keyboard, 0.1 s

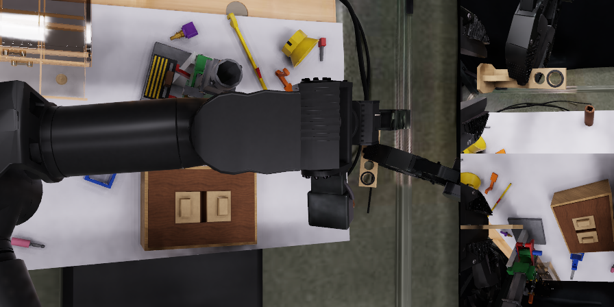R 419 572 26, -61 72 32, -73 -67 13, 5. L 404 561 81, 74 65 14, -66 74 6, 54. Camera 876, 30 95 4, 95 -30 0

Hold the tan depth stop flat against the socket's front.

R> x5 L> d2 f2 w1
